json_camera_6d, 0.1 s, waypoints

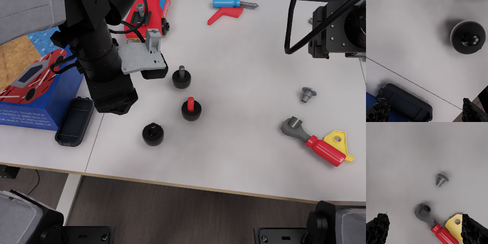R 238 -119 468, 3 3 100, 100 3 -3, 66. L -120 -49 543, 3 41 91, 36 84 -40, 65. Camera 555, -1 -53 -85
{"right": {"position": [0.238, -0.119, 0.468], "rotation": [0.026, -0.999, 0.027, 0.999, 0.025, -0.030], "gripper": 0.066}, "left": {"position": [-0.120, -0.049, 0.543], "rotation": [0.931, -0.344, 0.120, 0.363, 0.843, -0.397], "gripper": 0.065}}

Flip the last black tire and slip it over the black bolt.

{"right": {"position": [0.237, -0.119, 0.468], "rotation": [0.034, -0.999, 0.030, 0.999, 0.033, -0.027], "gripper": 0.066}, "left": {"position": [-0.136, -0.056, 0.527], "rotation": [0.821, -0.554, 0.138, 0.564, 0.751, -0.344], "gripper": 0.066}}
